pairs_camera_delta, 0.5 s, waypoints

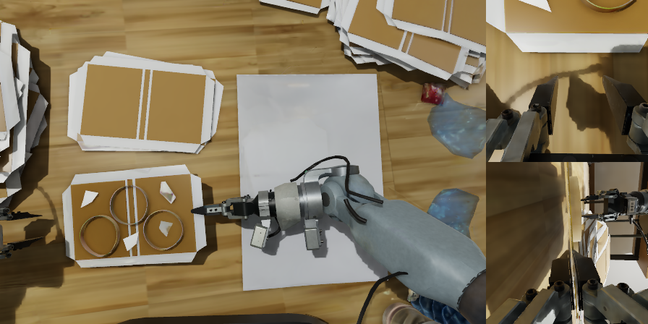R -94 98 620, -99 10 11, -11 -5 -99, 4. L -403 128 606, 39 3 92, 10 99 -7, 41. Camera 694, 9 -7 -99

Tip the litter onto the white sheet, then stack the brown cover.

R: position x=+4 y=-2 z=-7 rotation rx=+0.0 ry=-1.2 rz=+0.0 grip=-4 | L: position x=-4 y=-1 z=-17 rotation rx=+0.1 ry=+0.1 rz=+0.0 grip=-1
